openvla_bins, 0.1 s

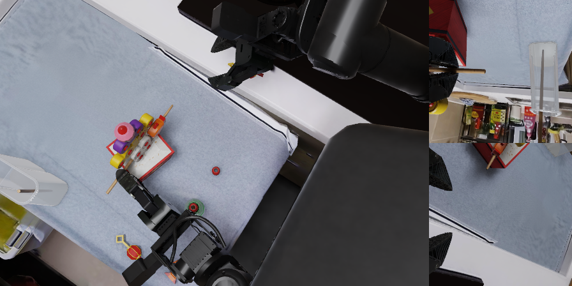R -5 -167 817, -58 7 81, 10 -98 15, 61. L -199 64 811, -67 -57 48, -29 -39 -87, 5. Camera 926, 0 -22 -97

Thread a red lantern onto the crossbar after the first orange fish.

146 124 135 128 125 141 163 128 128 128 128 128 128 0
